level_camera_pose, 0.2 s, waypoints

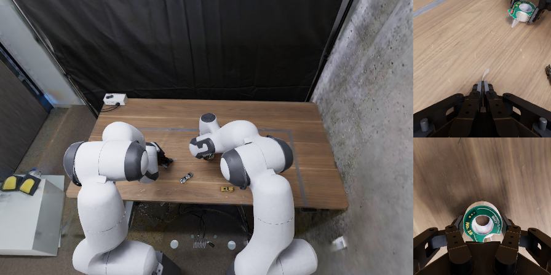R -2 1118 664, 0 100 0, -28 0 -96, 53. L -221 1113 619, 53 76 36, 62 -7 -78, 2. Camera 1142, -1 82 57, 100 1 0
R500780416500600500472500404053 L445778405553576536562493422002

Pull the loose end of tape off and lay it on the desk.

R499780416500600500472500404013 L445780405553576536563493422000
